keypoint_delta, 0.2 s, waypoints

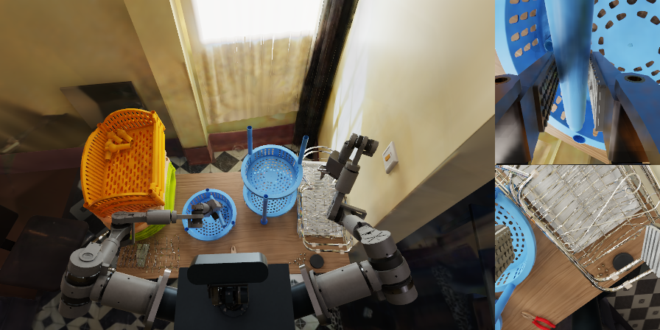R 344 1122 573, -1 100 -2, 74 0 -67, 81. L -196 1349 544, 11 94 34, -85 26 -46, 20. Camera 1464, -2 86 52, 100 3 0

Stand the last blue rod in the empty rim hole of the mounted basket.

R500500500500500500500500500 L554414501579495455548490473
